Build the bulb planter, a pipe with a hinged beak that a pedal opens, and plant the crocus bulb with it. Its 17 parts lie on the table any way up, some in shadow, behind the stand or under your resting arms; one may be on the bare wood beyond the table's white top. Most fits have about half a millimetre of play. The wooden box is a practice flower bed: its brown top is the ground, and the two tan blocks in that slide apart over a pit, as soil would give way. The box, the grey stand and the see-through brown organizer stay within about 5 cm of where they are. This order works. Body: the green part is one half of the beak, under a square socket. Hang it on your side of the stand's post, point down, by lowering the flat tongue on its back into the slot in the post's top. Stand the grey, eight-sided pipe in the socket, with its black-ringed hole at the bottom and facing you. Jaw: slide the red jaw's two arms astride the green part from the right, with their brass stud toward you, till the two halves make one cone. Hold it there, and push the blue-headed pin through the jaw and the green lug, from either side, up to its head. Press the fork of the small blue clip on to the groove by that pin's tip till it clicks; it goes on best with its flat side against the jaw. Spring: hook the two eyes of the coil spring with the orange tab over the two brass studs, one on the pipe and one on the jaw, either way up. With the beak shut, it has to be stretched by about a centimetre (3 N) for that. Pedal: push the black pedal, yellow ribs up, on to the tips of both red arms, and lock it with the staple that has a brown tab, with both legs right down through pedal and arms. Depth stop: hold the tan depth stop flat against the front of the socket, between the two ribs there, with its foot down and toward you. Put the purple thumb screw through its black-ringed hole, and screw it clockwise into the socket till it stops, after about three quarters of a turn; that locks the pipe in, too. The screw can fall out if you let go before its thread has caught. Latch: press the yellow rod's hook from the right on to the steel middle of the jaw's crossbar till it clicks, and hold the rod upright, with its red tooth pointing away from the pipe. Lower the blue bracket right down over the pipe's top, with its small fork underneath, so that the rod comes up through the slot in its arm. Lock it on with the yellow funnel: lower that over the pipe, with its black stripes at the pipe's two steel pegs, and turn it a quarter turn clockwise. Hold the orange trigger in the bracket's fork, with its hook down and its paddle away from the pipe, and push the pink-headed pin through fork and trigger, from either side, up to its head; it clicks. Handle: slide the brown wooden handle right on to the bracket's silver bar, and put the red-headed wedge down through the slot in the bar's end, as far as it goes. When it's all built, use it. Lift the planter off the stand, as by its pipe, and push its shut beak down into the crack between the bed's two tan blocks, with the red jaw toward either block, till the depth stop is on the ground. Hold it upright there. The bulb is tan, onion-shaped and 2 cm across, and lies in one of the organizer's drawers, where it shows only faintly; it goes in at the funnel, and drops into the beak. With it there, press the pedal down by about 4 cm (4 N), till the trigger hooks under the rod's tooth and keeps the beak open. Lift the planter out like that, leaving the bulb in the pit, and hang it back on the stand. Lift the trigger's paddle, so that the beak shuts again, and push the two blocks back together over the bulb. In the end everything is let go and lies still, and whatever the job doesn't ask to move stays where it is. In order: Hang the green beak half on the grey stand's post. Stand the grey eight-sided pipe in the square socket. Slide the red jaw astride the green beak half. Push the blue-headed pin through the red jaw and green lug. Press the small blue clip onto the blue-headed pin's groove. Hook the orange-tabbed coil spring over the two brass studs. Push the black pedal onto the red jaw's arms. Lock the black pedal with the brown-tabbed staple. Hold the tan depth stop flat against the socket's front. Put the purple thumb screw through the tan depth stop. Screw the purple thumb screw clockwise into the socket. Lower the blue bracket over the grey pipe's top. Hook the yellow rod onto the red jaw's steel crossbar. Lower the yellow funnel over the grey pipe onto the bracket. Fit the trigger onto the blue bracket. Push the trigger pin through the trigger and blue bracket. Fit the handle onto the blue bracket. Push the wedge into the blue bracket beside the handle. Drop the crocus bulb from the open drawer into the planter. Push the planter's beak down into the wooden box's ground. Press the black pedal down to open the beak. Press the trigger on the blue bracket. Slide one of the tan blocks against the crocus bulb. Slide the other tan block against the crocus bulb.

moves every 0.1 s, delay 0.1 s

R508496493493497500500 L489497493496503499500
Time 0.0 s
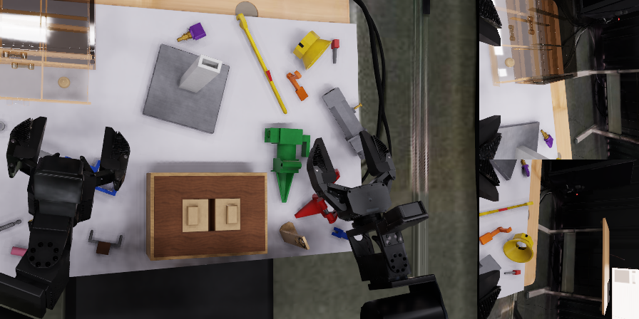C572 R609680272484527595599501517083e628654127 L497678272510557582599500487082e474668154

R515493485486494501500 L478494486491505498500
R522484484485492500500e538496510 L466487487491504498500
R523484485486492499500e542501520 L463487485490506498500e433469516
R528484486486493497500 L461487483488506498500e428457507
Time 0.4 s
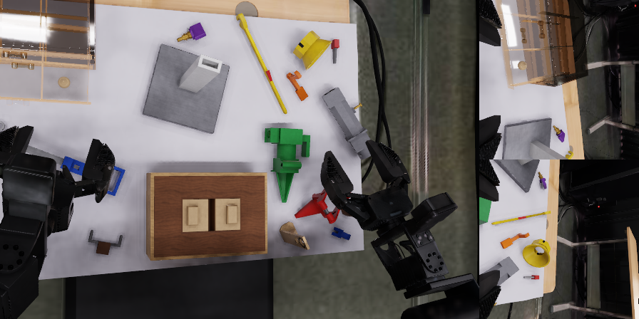C572 R614679265472547583596510527083e637655132 L490677266520566572598494479082e463663159

R526485485485494498500 L461488483488506498500e436452501
R528483487486494498500e536515555 L466491483489506498500
R528482489487494499500e553496553 L468493483489506498500
R533485489486495498500 L469492483489506498500e466456496
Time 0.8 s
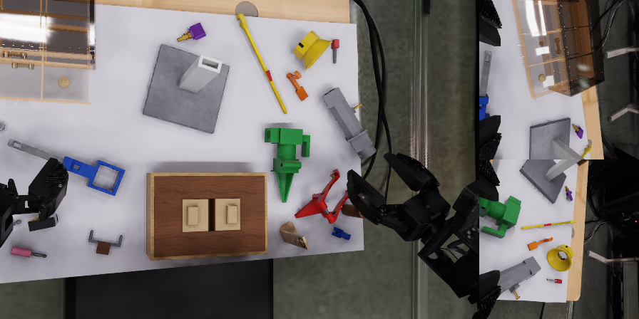C572 R620674257462565566592517535083e652656148 L477672259529576558595486471082e442647160

R532487487484494499500e568449525 L468491483489505498500e468450493
R523492492489497500500e546456509 L478496490493502500500
R521496494491498500500 L481497491494502500500
R513497488489496501500 L483496489493504499500
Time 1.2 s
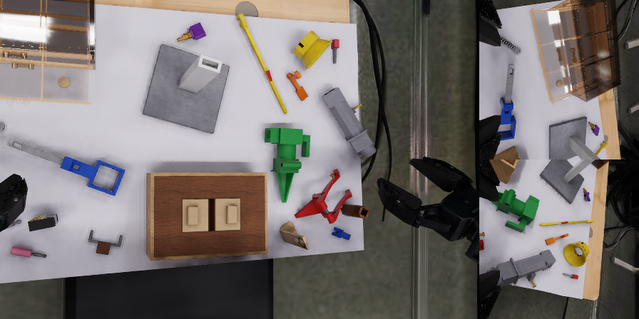C572 R628670253458574552589523539083e671641156 L469670253535581547592479467082e433633159

R516495490490496500500e528456505 L478495491494503500500
R511498494494498499500e517466497 L487498494496502500500
R508499494495499499500 L490499494497501500500
R506498494494498500500 L491498494496502499500e494480496
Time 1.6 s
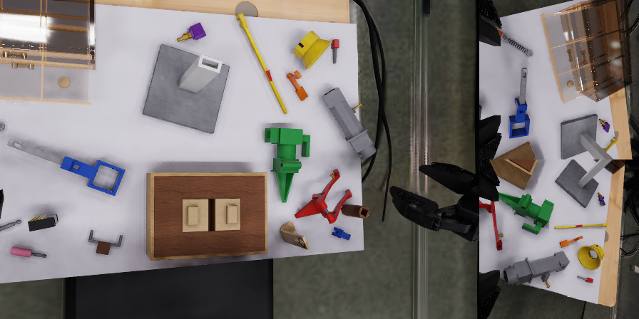C572 R632669249456579542588527540083e679629158 L464668250538583540590476465082e430626158

R508498495495498500500 L489498495496501500500e494479496
R507498496496498501500e509476500 L490499495497501501500
R506498496496499500500e509473498 L492499495497501500500
R506499495496499499500 L493498496498501500500
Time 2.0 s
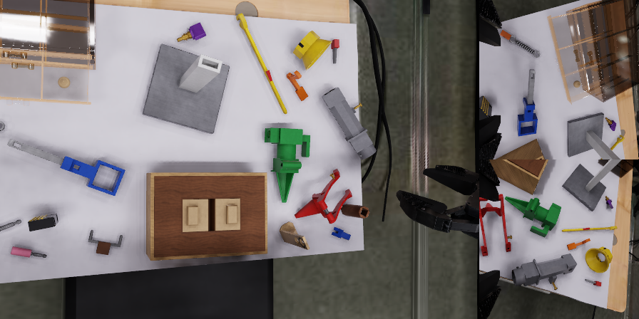C572 R634668248455582536586530541083e682623159 L460668248539585536590474464082e428620157

R505499496496498500500 L493498497498501500500e496481496
R506498497496498500500e505483503 L493499497498501500500e496478495
R504498499e504485500 L495501497
R503500500 L497501498
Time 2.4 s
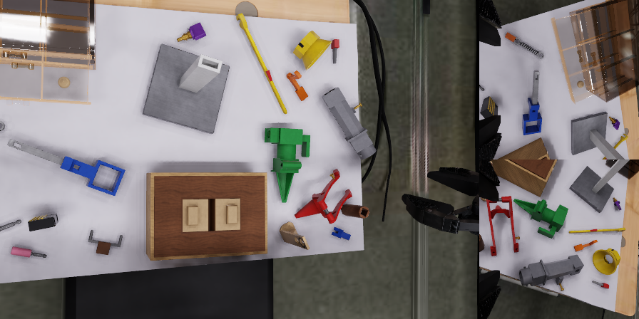C572 R636667246454583531585532541083e684617160 L458667247540586533589473464082e427615156

hold
hold
hold
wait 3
R489507508502493499480
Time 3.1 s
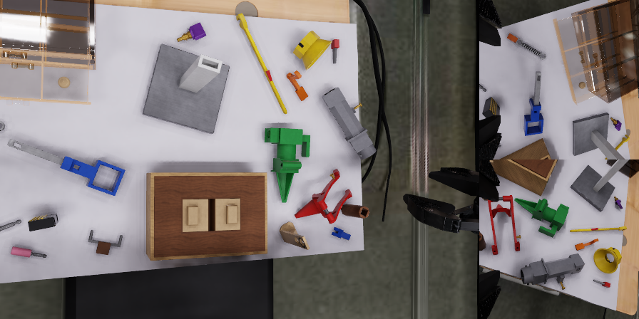C572 R636667246454583531585532541083e684615161 L458667247540586533589473464082e427615156

R479514516504486498480
R477512511503488499483
R478512509502487499491e505485516
R477513513504483498500e506480522
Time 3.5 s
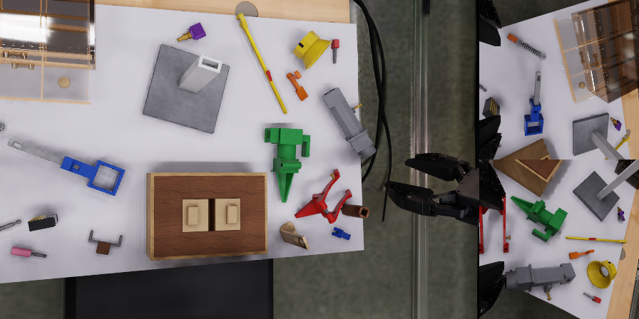C572 R629671253451583528578527556063e686613167 L458667247540586533589473464082e427615156

R474515510504480498500
R476515507503480498500
R479514505503480497500
R481512504503481497500
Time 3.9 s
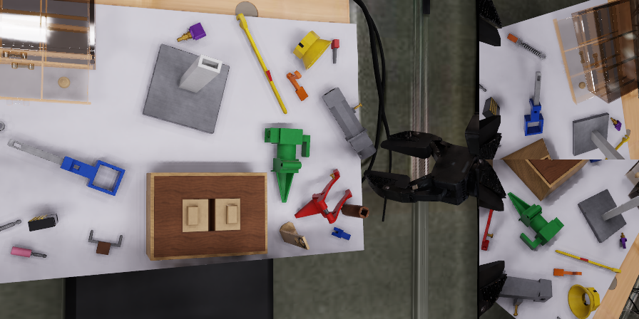C572 R620676258448583519559519578063e687606177 L458667247540586533589473464082e427615156

R483511503504482497500
R485510503504481497500
R487510501504481497500
R488509501504482496500
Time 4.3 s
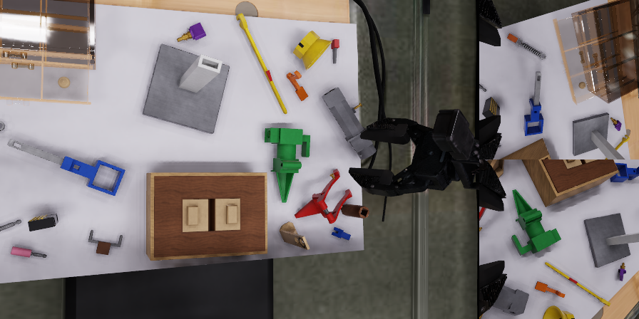C572 R614680260448585511537511592063e687601186 L458667247540586533589473464082e427615156

R489509499503482496500
R489508500504481496500
R491508500504481496500
R490508499504482496500
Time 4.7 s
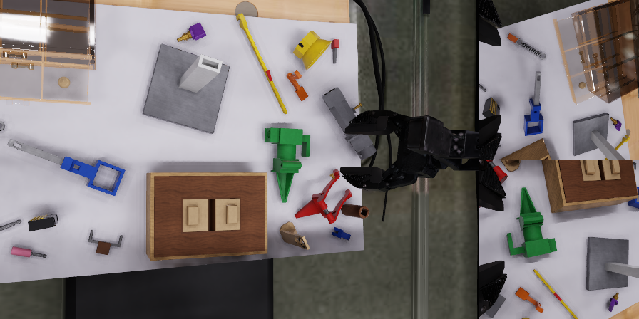C572 R610682261452587503511503599063e686598194 L458667247540586533589473464082e427615156

R491508500504482496500
R491508499503482495500
R492508500503482495500
R491507501503482495500
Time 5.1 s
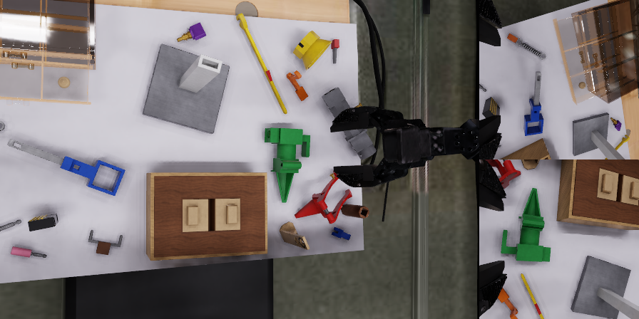C572 R606685261458591496484497599063e683595202 L458667247540586533589473464082e427615156

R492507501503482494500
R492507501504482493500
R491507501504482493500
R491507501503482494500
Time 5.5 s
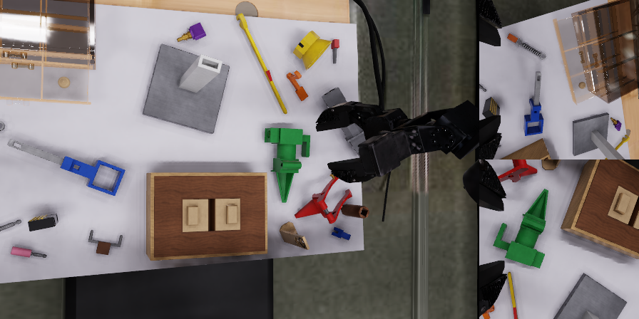C572 R602688262468594492458494591063e678592211 L458667247540586533589473464082e427615156

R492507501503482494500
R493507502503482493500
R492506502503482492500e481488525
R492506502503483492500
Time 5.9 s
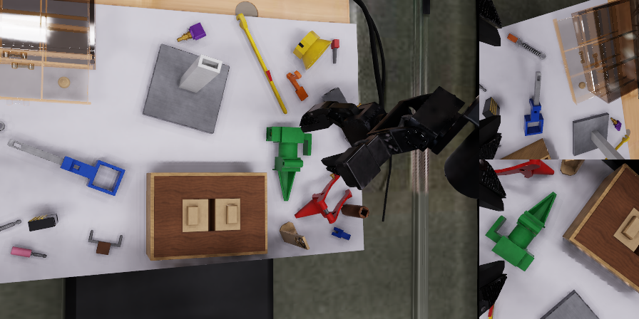C572 R599690263480597490435495576063e672589221 L458667247540586533589473464082e427615156

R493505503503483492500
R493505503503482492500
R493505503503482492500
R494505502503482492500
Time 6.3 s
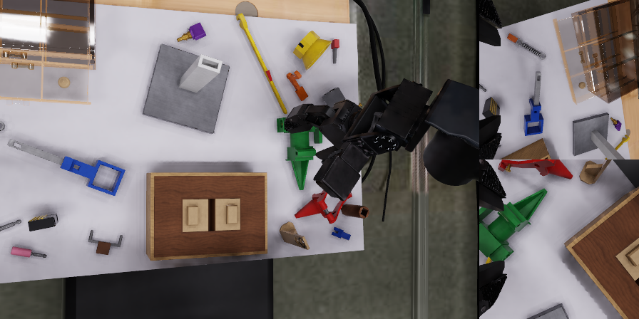C572 R596692264494599491418500557063e663585230 L458667247540586533589473464082e427615156

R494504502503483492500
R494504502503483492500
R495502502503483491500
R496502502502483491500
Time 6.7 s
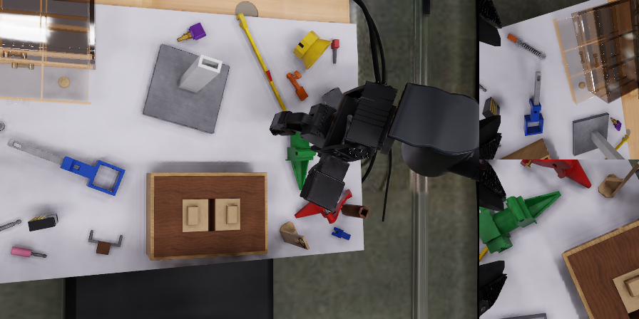C572 R593693265507600497406508534063e654583237 L458667247540586533589473464082e427615156

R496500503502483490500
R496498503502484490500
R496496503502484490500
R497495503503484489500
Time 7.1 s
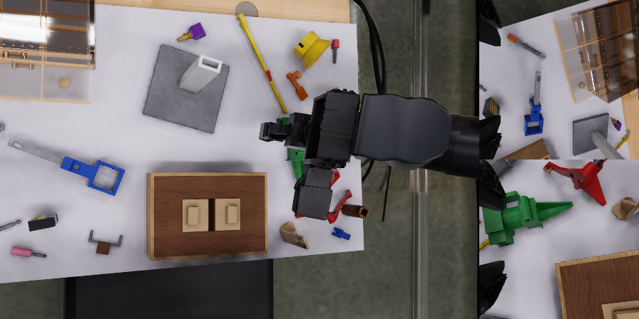C572 R591693266522598503403521512063e645580242 L458667247540586533589473464082e427615156

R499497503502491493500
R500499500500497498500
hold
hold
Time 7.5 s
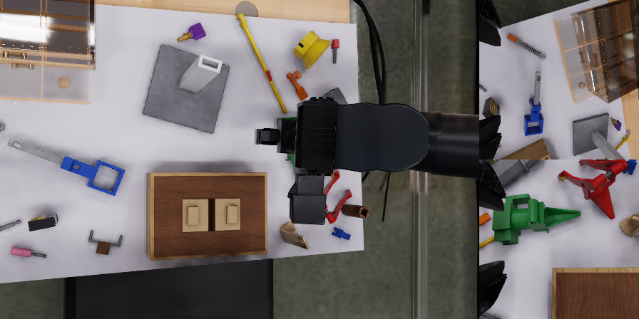C572 R591692266527596506404527503063e642578243 L458667247540586533589473464082e427615156

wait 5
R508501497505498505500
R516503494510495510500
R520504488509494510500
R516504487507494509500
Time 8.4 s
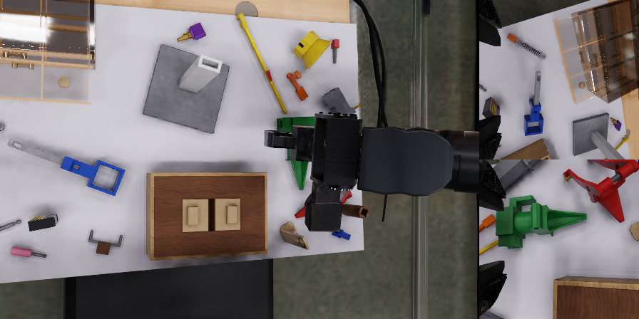C572 R596693266516597518401516500063e651578237 L458667247540586533589473464082e427615156

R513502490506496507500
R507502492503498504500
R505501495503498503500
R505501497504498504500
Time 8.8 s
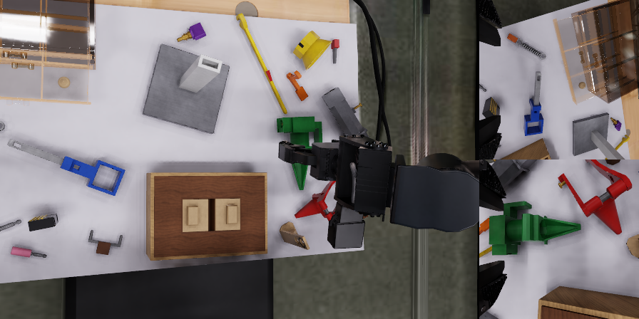C572 R600694264507596526400508497063e661579230 L458667247540586533589473464082e427615156

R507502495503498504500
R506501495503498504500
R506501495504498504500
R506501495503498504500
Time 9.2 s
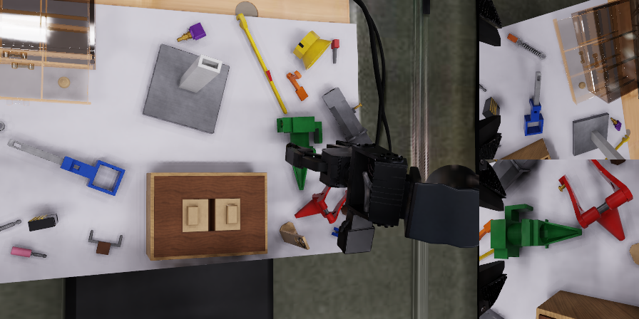C572 R602694263501595531400503494063e667581224 L458667247540586533589473464082e427615156

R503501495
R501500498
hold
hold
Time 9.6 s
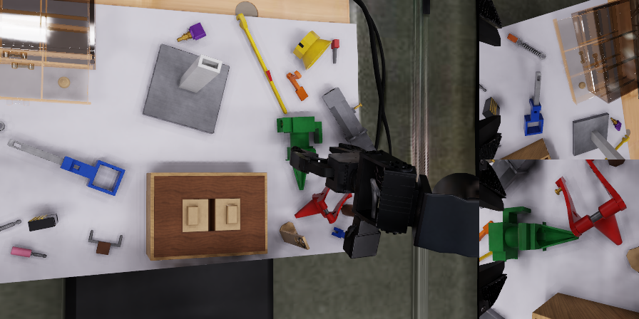C572 R603694262499595532400501494063e670583222 L458667247540586533589473464082e427615156

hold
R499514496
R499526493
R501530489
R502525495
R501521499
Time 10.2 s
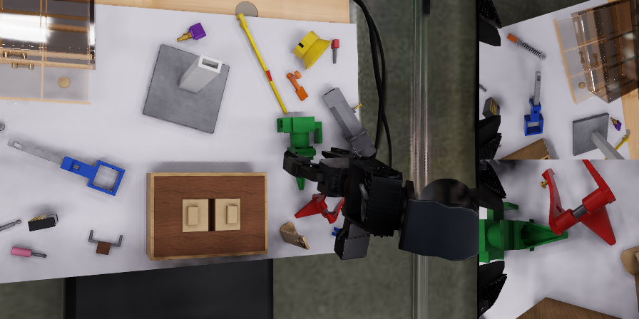C572 R603703260498595532400500493063e669586225 L458667247540586533589473464082e427615156

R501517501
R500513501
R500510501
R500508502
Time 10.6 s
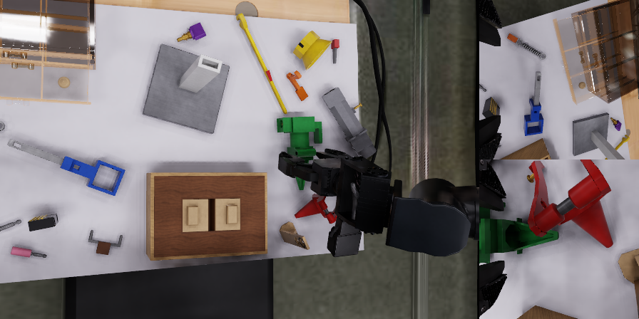C572 R603709260499595532400501493063e667589228 L458667247540586533589473464082e427615156

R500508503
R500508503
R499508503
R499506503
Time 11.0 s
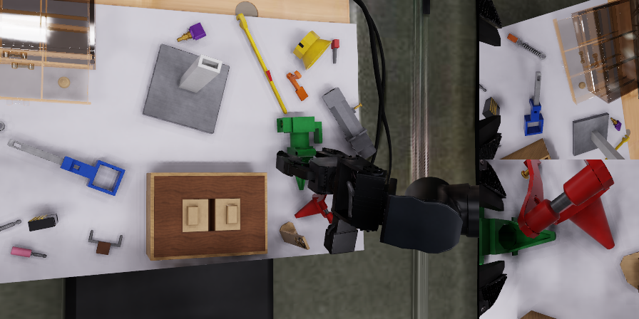C572 R604712261499595532400501493063e666591229 L458667247540586533589473464082e427615156

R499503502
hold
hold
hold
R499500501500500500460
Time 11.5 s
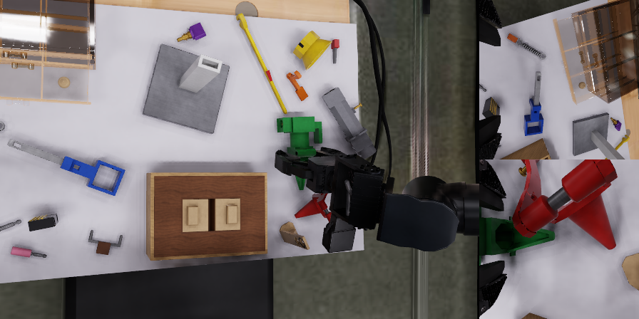C572 R603713261499595532400501493063e665592230 L458667247540586533589473464082e427615156

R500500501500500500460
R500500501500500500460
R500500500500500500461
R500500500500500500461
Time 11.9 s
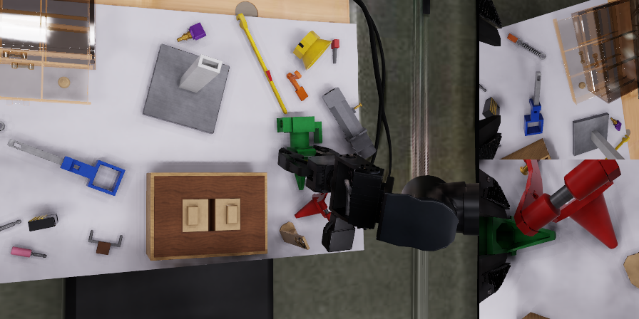C572 R603713262498595532400501493040e665591230 L458667247540586533589473464082e427615156

R500500500500500500461
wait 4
R500487500
R500473500
R499456509503499505490
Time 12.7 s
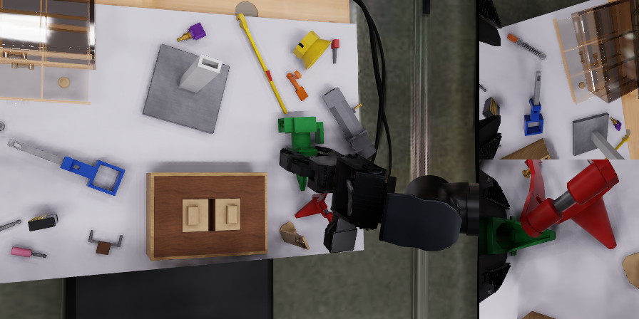C572 R604708261499595531400501493040e668589225 L458667247540586533589473464082e427615156

R499446516506497509490
R502440515509497512490
R503439509511496514490
R496441508512496515490
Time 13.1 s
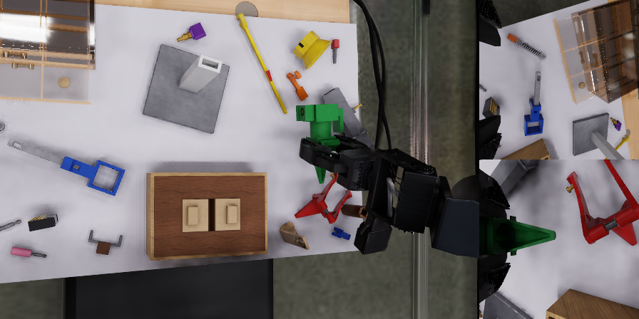C572 R604686266482590540402486488040e679588207 L458667247540586533589473464082e427615156

R488442511514496515490
R475447519514495512490
R466453526513494510490
R461461529510493506490
